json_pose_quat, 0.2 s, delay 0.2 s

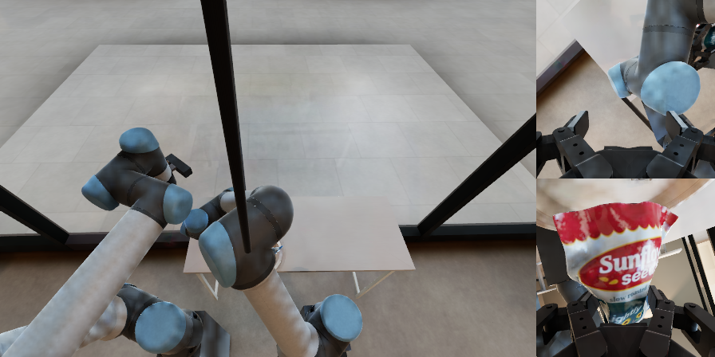R 258 -11 126, -30 -91 -28, 88 -38 28, 54. L 326 246 375, 0 -1 -100, -67 -74 1, 85. Camera -104 -31 1044, 62 -4 -78, -5 -100 1
{"right": {"position": [0.258, -0.011, 0.126], "rotation": [0.420, 0.709, 0.368, -0.431], "gripper": 0.054}, "left": {"position": [0.326, 0.246, 0.375], "rotation": [0.005, 0.933, -0.360, -0.001], "gripper": 0.085}}

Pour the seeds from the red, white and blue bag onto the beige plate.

{"right": {"position": [0.282, -0.060, 0.128], "rotation": [0.380, 0.825, 0.297, -0.294], "gripper": 0.015}}
